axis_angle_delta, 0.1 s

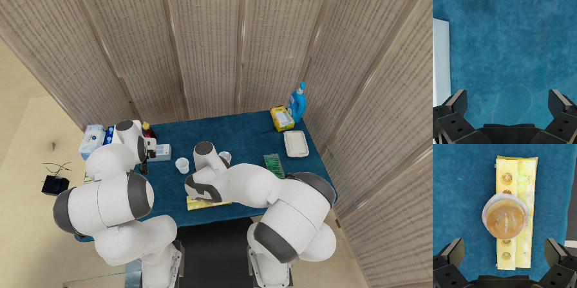R 286 22 157, 1 1 -100, -99 -14 -1, 85. L 396 332 172, 0 0 -100, -99 -12 0, 85. Camera -197 -31 1209, 56 0 -83, -3 -100 -3

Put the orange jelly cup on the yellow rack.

right position: -0.1 0.0 -0.3; rotation: 0.31 0.95 0.11 0.4
left position: 0.0 0.0 0.0; rotation: 0.71 0.67 0.23 0.1
